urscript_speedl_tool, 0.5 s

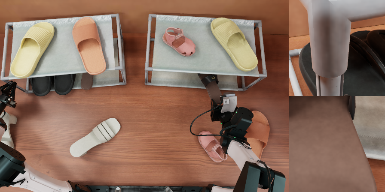R 325 901 237, -8 55 83, 100 1 9, 48. L -559 841 297, 33 13 94, 94 0 -33, 12. Camera 969, 0 96 28, 100 0 0

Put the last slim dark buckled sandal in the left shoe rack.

speedl(in_tool([0.039, -0.119, -0.073, -0.02, -0.21, -0.11]), a=5) # right
rq_move(176) # right
speedl(in_tool([0.000, 0.000, 0.000, 0.00, 0.00, 0.00]), a=5) # left
rq_move(255) # left
